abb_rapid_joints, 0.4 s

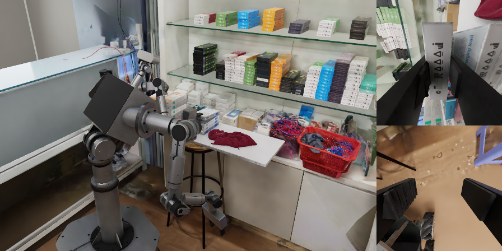R joints 119 -89 -60 -79 12 52 -10, 491 -394 -365, 26 3 -97, 2 -100 -2, 72. L joints -54 111 53 -80 -64 104 -58, 697 34 113, 94 31 -15, -14 -4 -99, 24. Base. Camera -417 -1339 928, 53 72 -44, 80 -60 0
T_ROB_R: MoveAbsJ [118.8,-89.3,-59.7,-78.9,11.9,52.3,-9.9], vmax, fine, tool0;
T_ROB_R: g_MoveTo 71.6;
T_ROB_L: MoveAbsJ [-53.6,111.2,53.2,-80.5,-63.8,104.3,-58.0], vmax, fine, tool0;
T_ROB_L: g_MoveTo 23.5;
Set_base [0.0,0.0,0.0];

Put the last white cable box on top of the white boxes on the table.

T_ROB_L: MoveAbsJ [-55.4,103.3,40.3,-84.1,-63.2,102.9,-51.9], vmax, fine, tool0;
T_ROB_L: g_MoveTo 53.8;
